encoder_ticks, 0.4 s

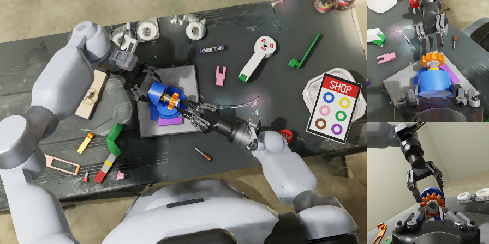R joints -63 73 6 49 40 29 -59, 393 -38 119, 60 80 -1, 73 -55 -40, 27. L joints 8 -71 51 -45 -5 -21 69, 441 25 122, -35 -45 -82, -80 60 0, 64. Camera 118 1 1500, 16 -3 -99, -18 -98 0
1332,2884,2116,2610,2504,2373,1373,27,2134,1243,2630,1532,1986,1809,2834,64

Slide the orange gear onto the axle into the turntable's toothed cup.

1346,2896,2112,2596,2500,2374,1376,0,2134,1243,2630,1532,1986,1809,2834,22
